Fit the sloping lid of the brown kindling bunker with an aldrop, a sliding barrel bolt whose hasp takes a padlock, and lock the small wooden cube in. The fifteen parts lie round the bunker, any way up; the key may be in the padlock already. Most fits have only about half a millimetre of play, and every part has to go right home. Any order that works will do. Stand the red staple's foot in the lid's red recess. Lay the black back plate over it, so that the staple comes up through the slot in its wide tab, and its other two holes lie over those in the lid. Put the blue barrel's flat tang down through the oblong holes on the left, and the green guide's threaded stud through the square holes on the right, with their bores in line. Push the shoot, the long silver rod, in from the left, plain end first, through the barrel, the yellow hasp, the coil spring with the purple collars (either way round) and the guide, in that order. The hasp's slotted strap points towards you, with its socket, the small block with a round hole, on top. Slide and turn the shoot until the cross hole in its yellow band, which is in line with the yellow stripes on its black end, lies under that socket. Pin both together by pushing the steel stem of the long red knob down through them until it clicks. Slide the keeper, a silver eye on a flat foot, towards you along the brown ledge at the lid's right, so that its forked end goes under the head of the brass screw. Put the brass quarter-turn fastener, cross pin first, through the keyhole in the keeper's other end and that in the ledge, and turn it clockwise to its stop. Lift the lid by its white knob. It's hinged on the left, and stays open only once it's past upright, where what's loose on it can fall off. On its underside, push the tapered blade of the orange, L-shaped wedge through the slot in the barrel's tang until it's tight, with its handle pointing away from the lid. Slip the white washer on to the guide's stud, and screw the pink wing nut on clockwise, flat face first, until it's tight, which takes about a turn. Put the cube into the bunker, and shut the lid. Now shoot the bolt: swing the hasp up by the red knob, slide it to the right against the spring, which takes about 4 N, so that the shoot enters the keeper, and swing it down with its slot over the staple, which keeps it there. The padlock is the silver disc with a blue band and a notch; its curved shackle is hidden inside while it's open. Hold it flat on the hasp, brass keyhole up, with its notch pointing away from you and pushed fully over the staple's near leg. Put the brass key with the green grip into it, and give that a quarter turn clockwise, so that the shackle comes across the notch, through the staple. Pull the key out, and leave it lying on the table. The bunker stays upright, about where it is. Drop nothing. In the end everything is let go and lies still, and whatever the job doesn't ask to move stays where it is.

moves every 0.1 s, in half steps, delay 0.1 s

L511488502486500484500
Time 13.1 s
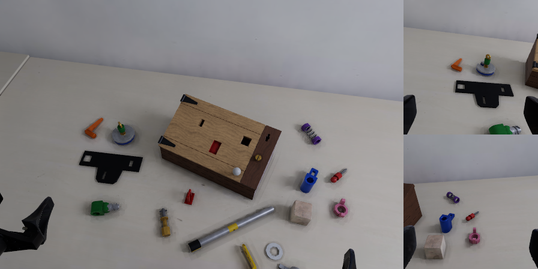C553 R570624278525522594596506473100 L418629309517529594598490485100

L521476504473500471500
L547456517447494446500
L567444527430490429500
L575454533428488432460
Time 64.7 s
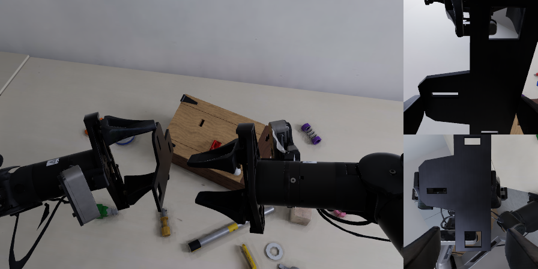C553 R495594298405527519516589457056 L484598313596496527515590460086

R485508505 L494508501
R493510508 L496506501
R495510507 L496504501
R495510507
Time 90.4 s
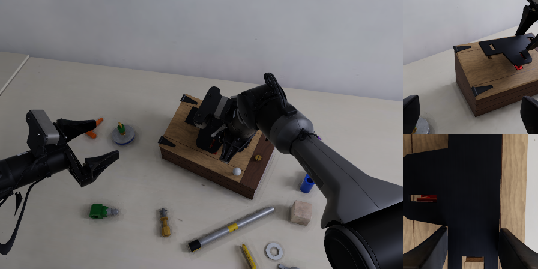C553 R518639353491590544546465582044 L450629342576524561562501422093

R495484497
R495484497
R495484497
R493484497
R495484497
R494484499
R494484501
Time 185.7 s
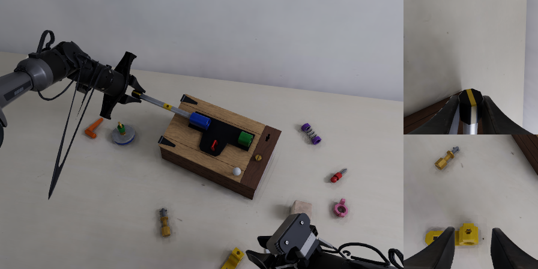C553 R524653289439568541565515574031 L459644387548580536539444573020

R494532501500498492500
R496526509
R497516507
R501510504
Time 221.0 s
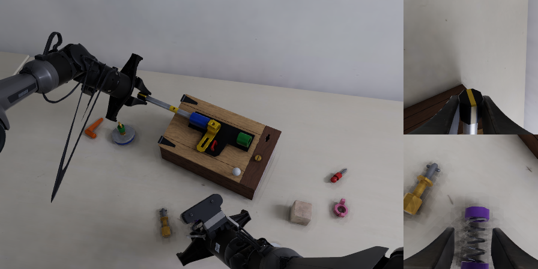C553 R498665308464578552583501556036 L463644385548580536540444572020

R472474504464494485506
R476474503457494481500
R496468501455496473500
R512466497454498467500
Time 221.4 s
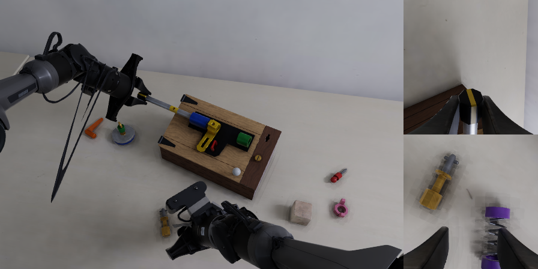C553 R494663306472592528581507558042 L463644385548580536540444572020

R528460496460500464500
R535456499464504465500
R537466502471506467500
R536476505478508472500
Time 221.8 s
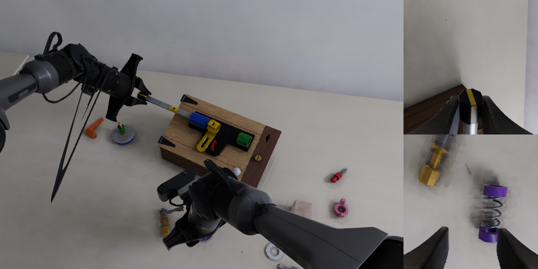C553 R499659303492600505582504558042 L463644385548580536540444572020

R524500507488506484500
R513516512499504494500
R501510516
R498500519507502503500
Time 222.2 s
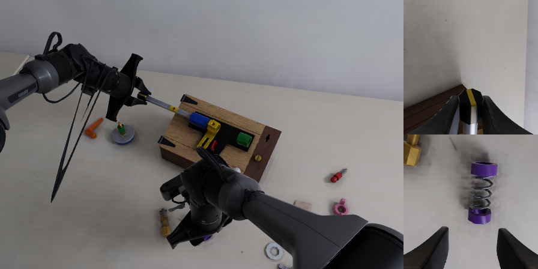C553 R502661302501600497583501556042 L463644385548580536540444572020

R496492521507502505500
R496492521509502504500
R496490521509502504500
R496490519509502504500
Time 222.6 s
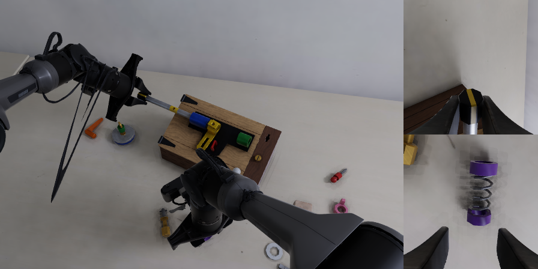C553 R502662302501600497583501556042 L463644385548580536540444572020

R497490517507502505500
R497490513505502503500
R498490509
R497492505
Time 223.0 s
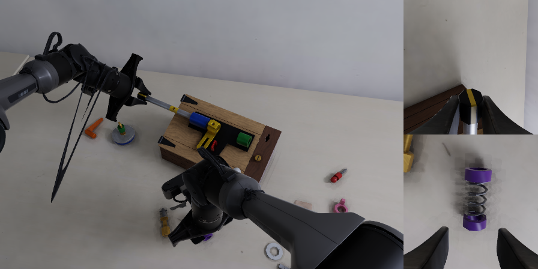C553 R502661304500600499583500555042 L463644385548580536540444572020

R497492505
R497494503
hold
hold
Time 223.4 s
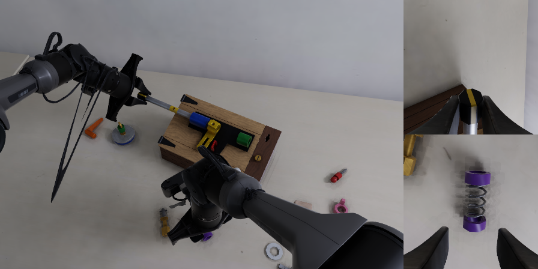C553 R502660304500600500583500555042 L463644385548580536540444572020

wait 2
R498516502500502500500
R499532504500506500500
R497544505
R500554502
R505554495
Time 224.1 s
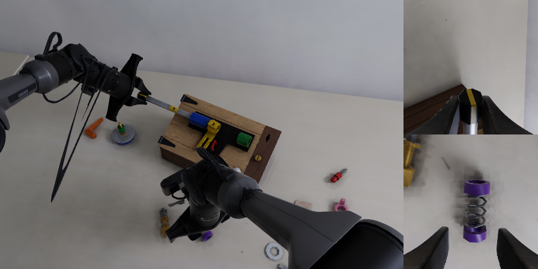C553 R500664306498600502585501553042 L463644385548580536540444572020

R507550492
R507538492
R507526492
R507518492496500499460
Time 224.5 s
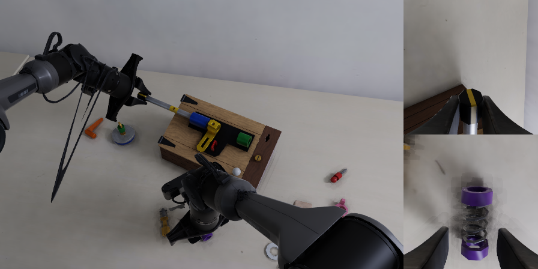C553 R500668306498600502585501553042 L463644385548580536540444572020

R506516491495500497460
R506516491495500497473
R506516491495502497482
R506516491495500497482
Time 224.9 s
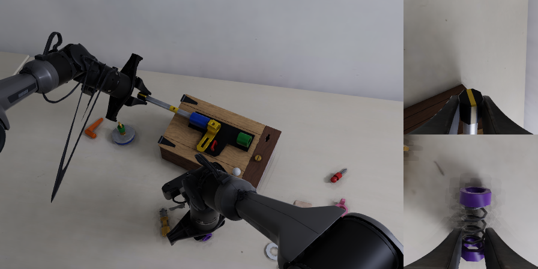C553 R500668306498600502585501553019 L463644385548580536540444572020

R506514491496500499482
R504514491
R505514493
R505514493
R505514493
R507512492
R507514492
R505514493
R505514493
R507514492
R507512492
R505514493
R505514493
R505514493
R505512493497500497524
R507514492497500497524
R505512493496500499519
hold
R495490505
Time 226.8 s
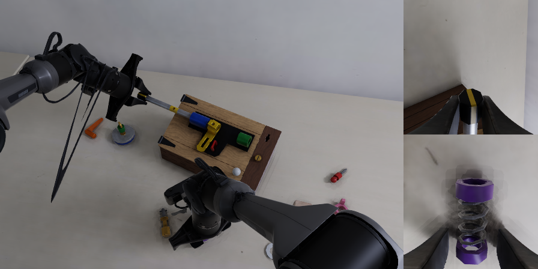C553 R502671304501600499585500553042 L463644385548580536540444572020

R495490507
R495490507
R497476505
R497462505
R497452505
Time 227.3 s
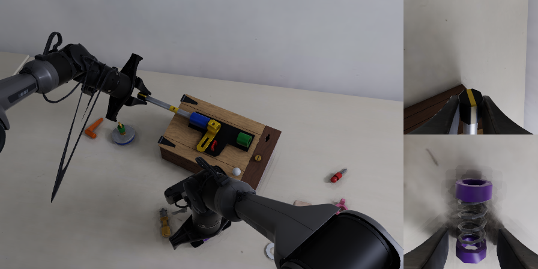C553 R501670305499600500585501553042 L463644385548580536540444573020

R498448500
R502452498
R503458495
R502472498
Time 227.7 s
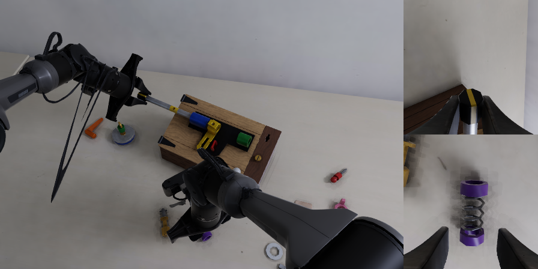C553 R501663306498600501585501553042 L463644385548580536540444573020

R502482498
R502490498
R502492498
R502492498
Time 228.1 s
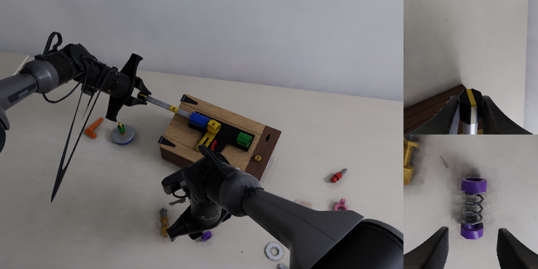C553 R501661306499600501585501553042 L463644385548580536540444573020

R502492498
R500494498
R500496500
hold
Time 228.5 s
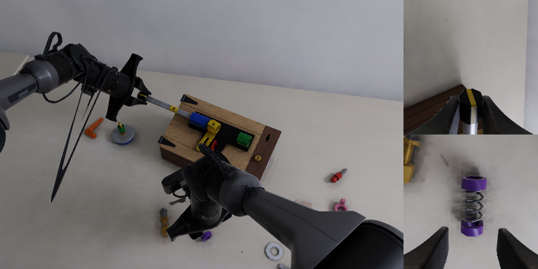C553 R501661306499600500585501553042 L463644385548580536540444573020

hold
hold
R500478500
R500456500
R500468498500502500500
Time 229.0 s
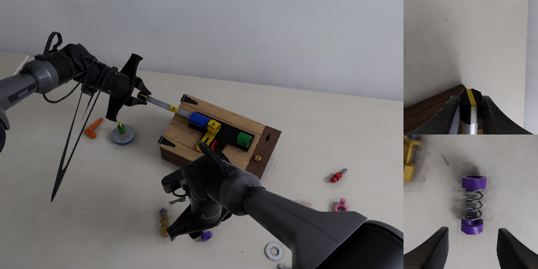C553 R501658306499600500585501553042 L463644385548580536540444573020

R499490494498504498500
R499522494
R499540494
R499538494
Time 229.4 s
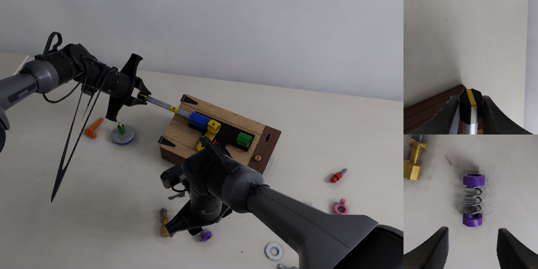C553 R501656306499600500585501552042 L463644385548580536540444573020

R499530494
R499520494
R497518495
R497518495
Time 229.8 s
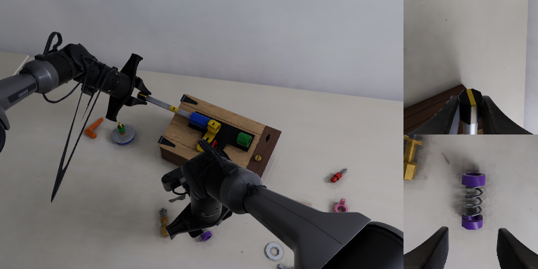C553 R501658305499600499585501552042 L463644385548580536540444573020

R499516494
R499514494
R499508496
R500504498
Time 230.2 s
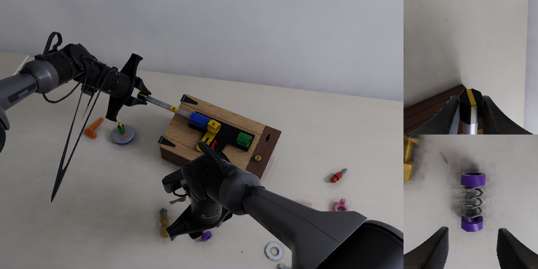C553 R502660305500600499586501551042 L463644385548580536540444573020

hold
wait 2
R496516499
R494534499502498502500
R494544499
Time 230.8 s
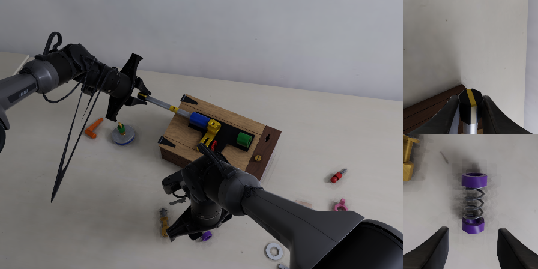C553 R501662305500600499586501552042 L463644385548580536540444573020

R496544501
R497538503
R497532503
R498520502
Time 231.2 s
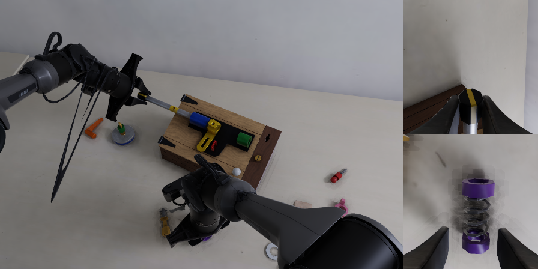C553 R501669305499600499585501552042 L463644385548580536540444573020

R498508502
R500502502500500500460
R500500500500500500460
R500500500500500500473
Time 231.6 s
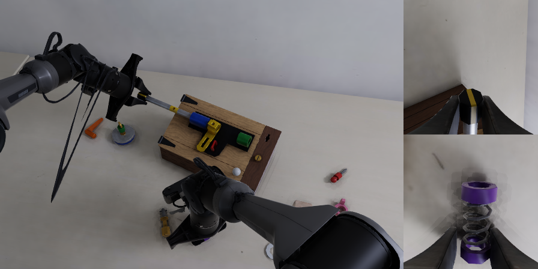C553 R501671305499600499585501552023 L463644385548580536540444573020

R500498502500500500478
R500500500500500500478
R500500500500500500478
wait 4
R500472502
R500444500
R508408539515488495490
R515380581530478489490
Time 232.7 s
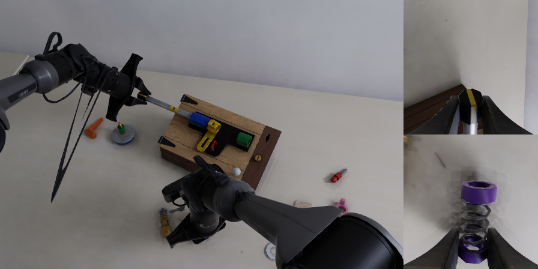C553 R500665305499600500585500552023 L463644385548580536540444573020

R529374617547466480490
R541376634555460472490
R559380641557460461490
R569380643557460453490
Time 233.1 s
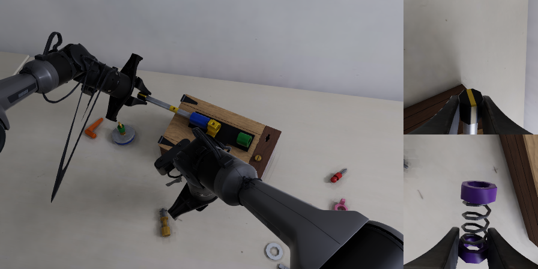C553 R503648325508596527571475566023 L463644385548580536540444573020

R579386630552464446490
R583394619547466441490
R574428599535474445490
R564460580525482454490
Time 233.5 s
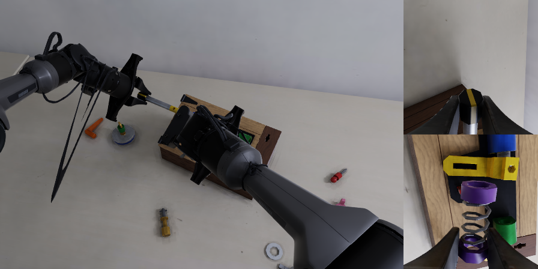C553 R514633344524581554545441568023 L463644385548580536540444573020

R544496554515492472490
R528514537509496486490
R516516527507498494490
R512518520
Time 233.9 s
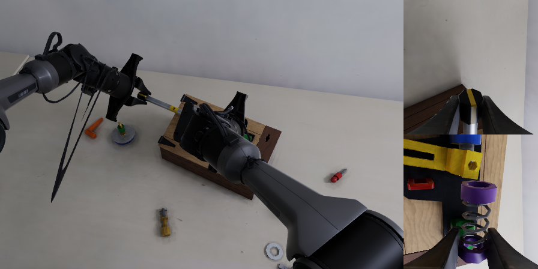C553 R518635350531575559534434566023 L463644385548580536540444573020

R513510514
R512500510
R512498508
R509498506
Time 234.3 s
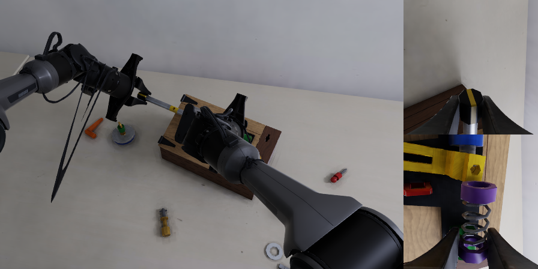C553 R519636351531574560534433566023 L463644385548580536540444573020

R509498506
R511498506
R509498506
R507498503
hold
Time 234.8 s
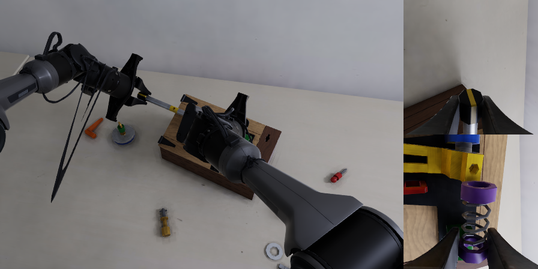C553 R520636352531574560534432565023 L463644385548580536539444573020

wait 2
R495504503499498496490
R489510504499496494490
R485512507499496494490
R483516508
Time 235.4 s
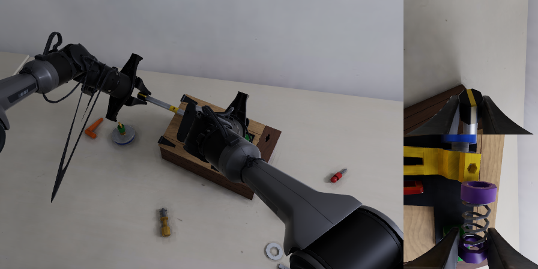C553 R520636353532572561532431565023 L463644385548580536539444573020

R487522507
R493528506495500497490
R495536505493500497490
R495544503493500497490
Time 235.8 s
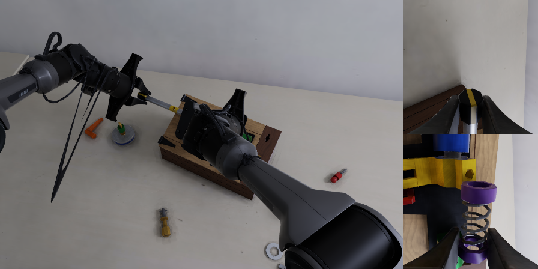C553 R519636355532571563532430563023 L463644385548580536539444573020

R497552503493500497490
R498558502491500498490
R500558500491498498490
R499556496489498496490
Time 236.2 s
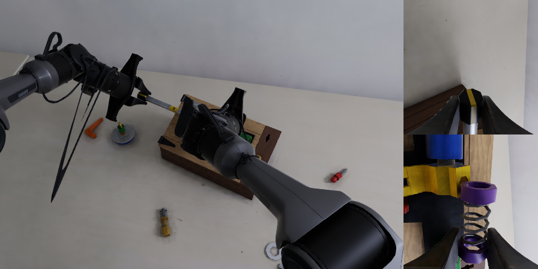C553 R518636357532570564534428561023 L463644385548580536539444573020

R500556492487498497490
R499556488487498495490
R499556488487498495490
R499556488487498495490
R499556488487498495490
R499556488485498495490
R499556486485498495490
R499556488487498495490
R499556486485498495490
R499556486485498495490
R499556486485498495490
R500500500500500500490
hold
R500506498
R500506498
R500506498 L507500496
R500506498 L514502491
R500506498 L518500490
R500506498 L526500486
R500506498 L529502484
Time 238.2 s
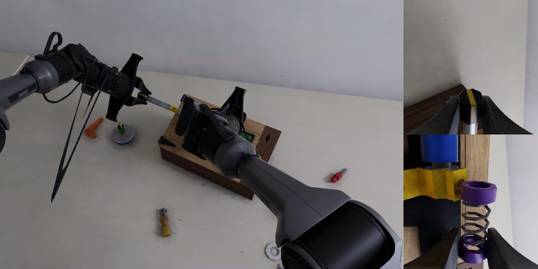C553 R519636358532569565534428561023 L464644385548580536540444572020

R498506498 L533502483
R498504498 L523502485
R498506498 L520502488
R498504498 L516502490
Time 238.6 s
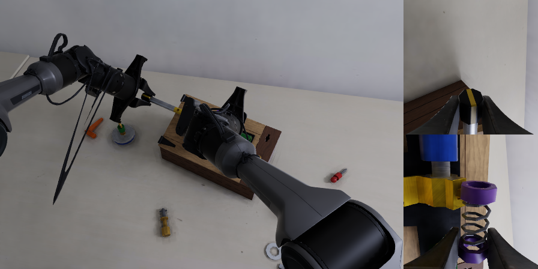C553 R519636358532569565534428561023 L466644384547580537540443572020

R498504498 L514502491
R498504498 L514502491
R498504498 L514502491
R498504498 L514502491
L513502493
L509502494
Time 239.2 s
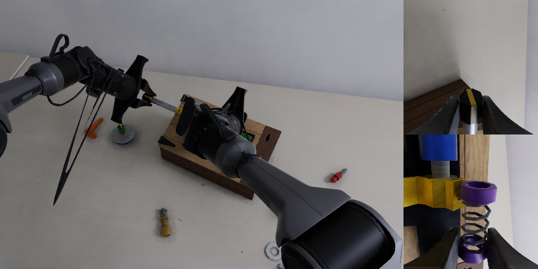C553 R519636358532569565534428561023 L467644383547580537540443572020

L505502495
L505502497
L505502497
L503502497
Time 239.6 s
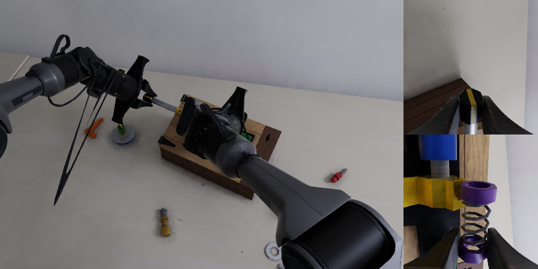C553 R519636358532569565534428561023 L467644383547580537540443572020

L503502497
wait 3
L509502494
L518502490500500498490
L526502486
L533500483
L538500478
L540500477
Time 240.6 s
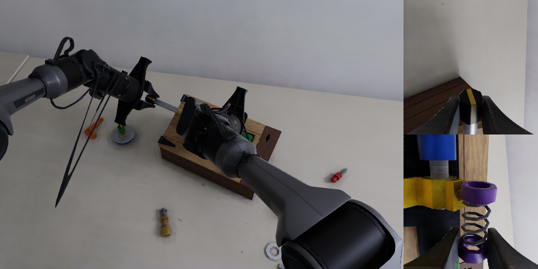C553 R519636358532569565534428560023 L470644382547580538540442571020

L540500475
L538500476
L540500475
L538500476
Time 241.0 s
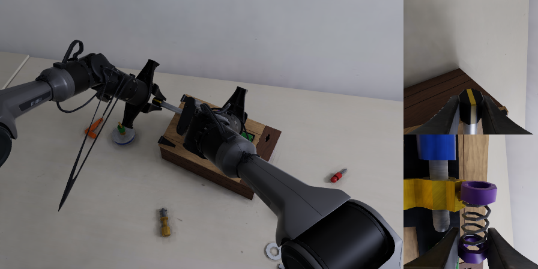C553 R519636358532569565534428560023 L474644380547580538540442571020

L538500478
L538498478495502497490
L533500481495502497490
L521500485
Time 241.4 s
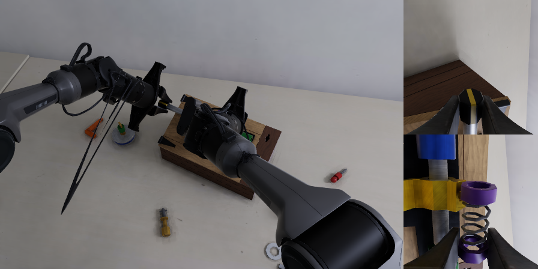C553 R519636358532569565534428560023 L478644378547580538540442571020

L518498488
L516500488
L514498489
L512498491
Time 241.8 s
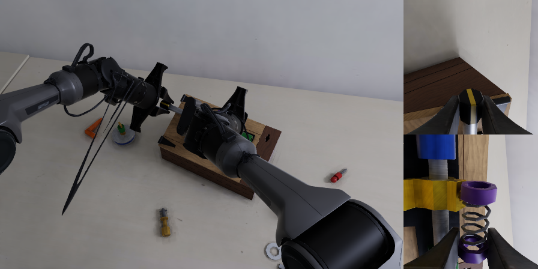C553 R519636358532569565534428560023 L478644378547580538540443571020

L512500491
L510498492
L509498494
L507498496
L505498497
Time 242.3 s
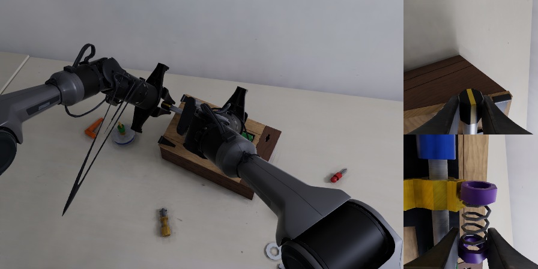C553 R519636358532569565534428560023 L479644377547580538540443572020

hold
hold
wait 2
R500500500500500500514
R500500500500500500506
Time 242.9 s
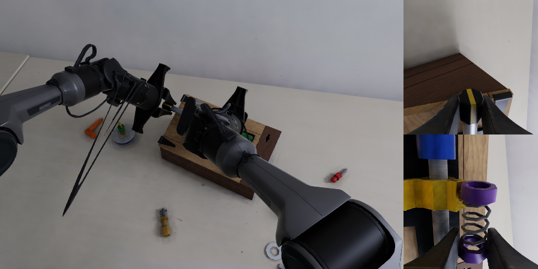C553 R519636358532569565534428561024 L480644377547580537540443572020

hold
L495498505
R498496502 L493498506
R498496502 L493498506
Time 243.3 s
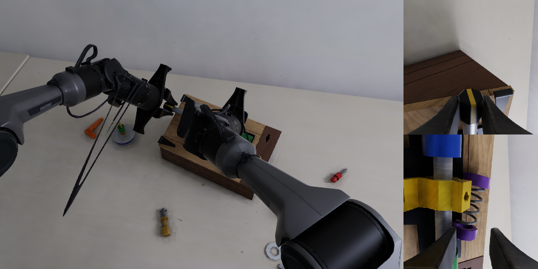C553 R520637358532569564531428562029 L480644376548580537540443572020

R498496502 L495498505
R492480491 L495498505
R486466483 L495500505
R483458477 L495500505
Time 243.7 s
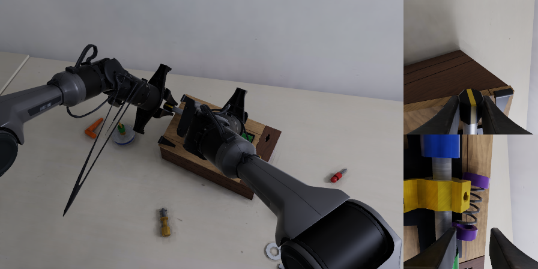C553 R519637357532570564533428561028 L481644376548580536540443572020

R482452475 L495500505
R498450490 L495498505
R513446501508500498500 L491498508
R520452508508502498500 L491498508
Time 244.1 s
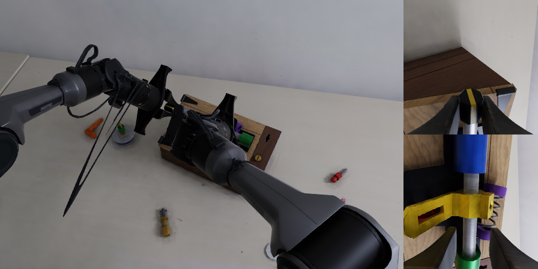C553 R513636352530572562533431564028 L481644375549580535539444573020

R521454510508502498500 L493498506
R521456510510502498500 L493500506
R521456512510502498500 L493498506
R519462510508502498500 L493498506
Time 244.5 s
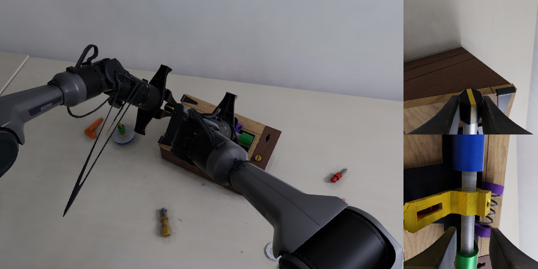C553 R514634352529572563533430564028 L481644375549580535539444573020

R516474509505502497500 L493500506
R510484508 L493500506
R503490505 L495500503
R499494504 L495500503
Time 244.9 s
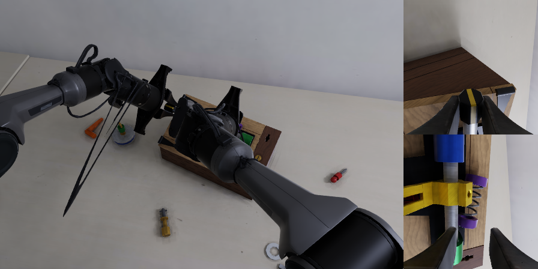C553 R516631353531570564533429562028 L481644376549580535539444573020

L495500503
L497500503
hold
hold
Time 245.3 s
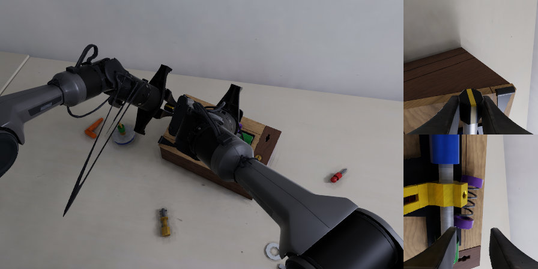C553 R516631354531570565533428562028 L481644376549580535540444573020

hold
R491496498507512513500
R483492496514524526500
R467486489523544550500
R456482485530558565500
R446484479534568574510
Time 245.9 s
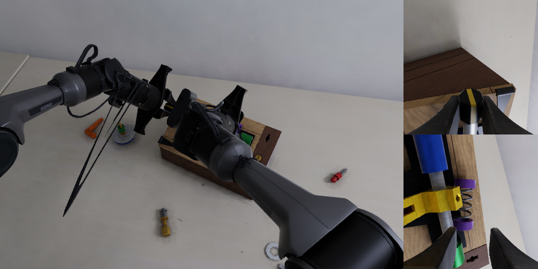C553 R514629353530569566558432545028 L481644376548580536540444573020

R445488473535572578510
R448500468531574577505
R454512465528574576500
R460526464526574572500
